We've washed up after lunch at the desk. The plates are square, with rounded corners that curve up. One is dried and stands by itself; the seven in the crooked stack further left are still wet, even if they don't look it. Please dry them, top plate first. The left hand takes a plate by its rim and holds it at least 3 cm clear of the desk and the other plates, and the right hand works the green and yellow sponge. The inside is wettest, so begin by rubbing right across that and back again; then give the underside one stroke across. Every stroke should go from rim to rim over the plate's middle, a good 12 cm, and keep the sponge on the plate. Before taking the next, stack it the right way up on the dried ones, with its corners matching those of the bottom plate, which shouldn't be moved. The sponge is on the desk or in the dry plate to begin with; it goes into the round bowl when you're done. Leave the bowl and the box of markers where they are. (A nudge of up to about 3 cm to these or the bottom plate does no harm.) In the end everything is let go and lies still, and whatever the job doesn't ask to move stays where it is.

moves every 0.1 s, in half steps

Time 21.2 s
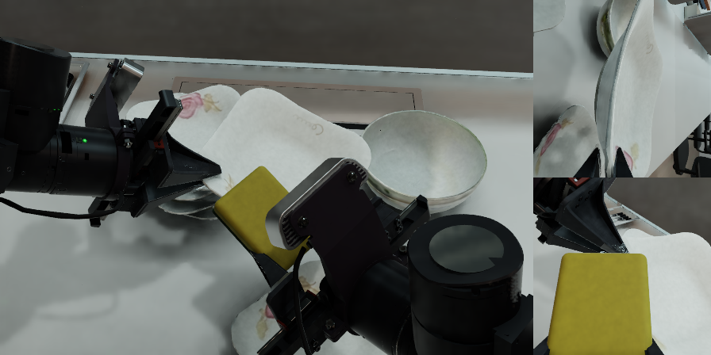C547 R505600325438531572571484568047 L491604347579550535554416499009

R557516484463498487490 L523534460483526491492
R575508487457502485490 L527548450479532489492
R575516485455500483490 L524548448479532489492
R573520485453498483490 L525544450483528489492
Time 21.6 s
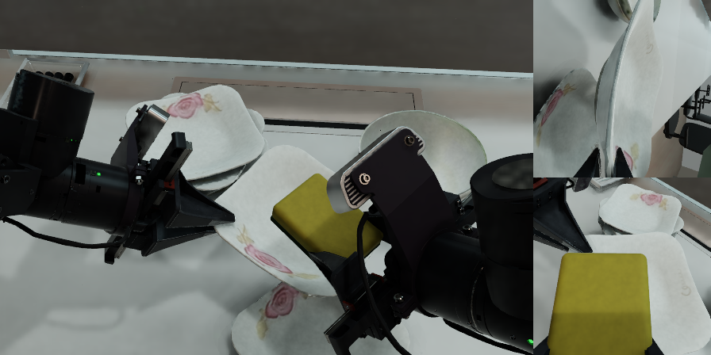C547 R516599325443550565573493568047 L494613340584551518551414502009

R571518483453496483490 L523542452487526489492
R569516483453492483490 L523538458493524488492
R563516482455490485490 L521534462499524488492
R539514481467490490490 L518516475501518488492
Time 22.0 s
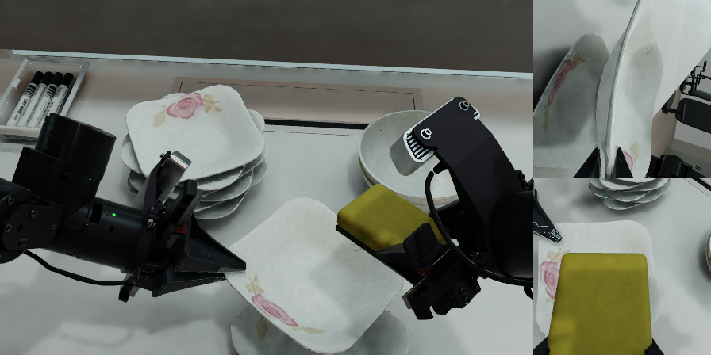C547 R531600324449572548573506568047 L497623332587549503549413503009

R531510480472490494490 L517512479503514490492
R531504484472490494490 L515510481503512490492
R531504486474490494490 L514514477503512492492
R521506482478490498490 L511508481501512492492
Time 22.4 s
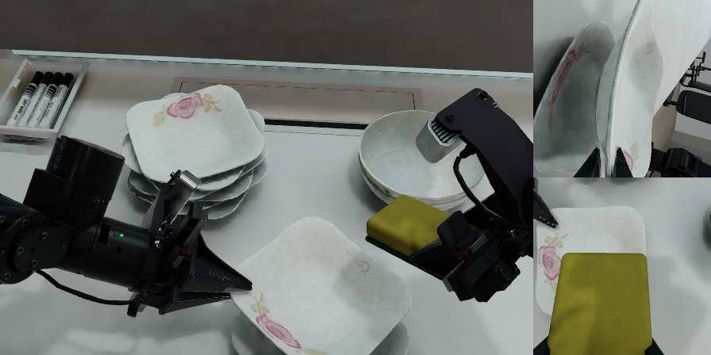C547 R537600324452580535571512569047 L498628329588547500547412500009

R515504483480492499490 L511502485503510492492
R513502485482492499490 L511502485503510492492
R513502487482494499490 L511502485504510494492
R511502487482494499490 L511502485502510494492
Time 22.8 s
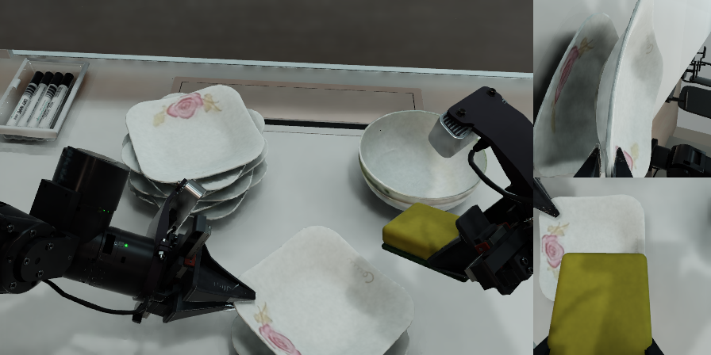C547 R541600323453584527570517569047 L499630328588547498547412497009

R511500487482494501490 L509502485501508492492
R511500485482494501490 L509502485501508492492
R507500485486494501490 L509498487502508494492
R499500486492494503490 L507492489502508494492
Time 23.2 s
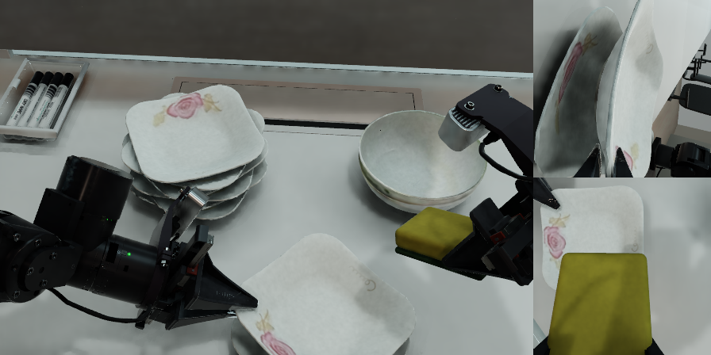C547 R543600323454587521570520569047 L499632327589546498546411496009

R495500488494496504490 L507492491500506494492
R495500490494496504490 L505492492500506494492
R495500490494498504490 L505490492500506494492
R495500490496498504490 L505490492500506494492
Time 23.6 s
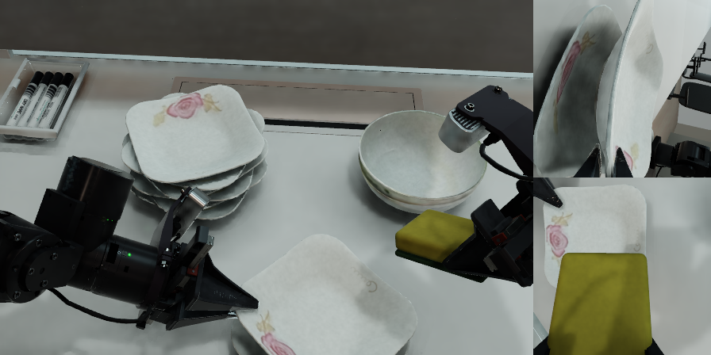C547 R543600322453586519569522569047 L500632327589546497545411496009

R495500492 L506492494500504494492
R498500496 L504494496
L502498498
hold
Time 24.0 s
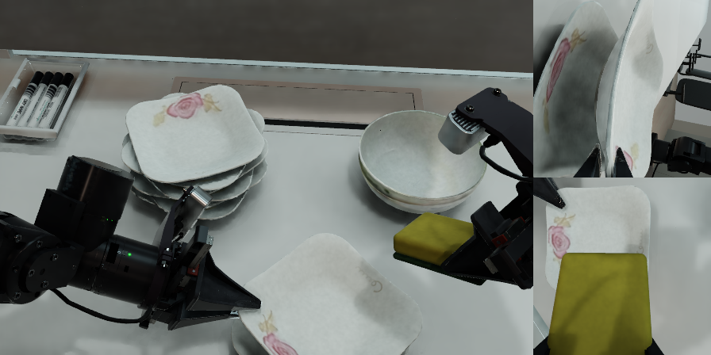C547 R543600321452586518568523569047 L500631327590544496543410495009

hold
hold
L500514496
L500528494
L500532496
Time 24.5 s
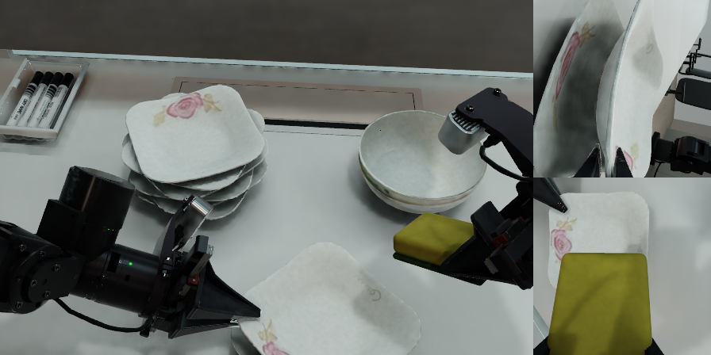C547 R543600321452586518568523569047 L500633326590544495543410495009

L500528500
L500518504
L500512502
L500506502
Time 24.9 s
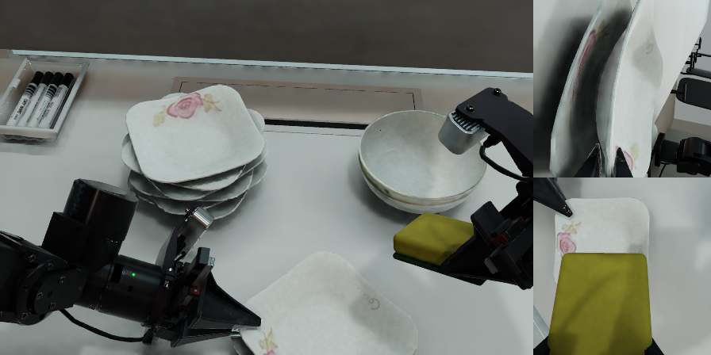C547 R543600321452586518568523569047 L500637325590543495543410495009

L500506502
L498504502500498500514
L498504502498498500510
L498506502498498502507
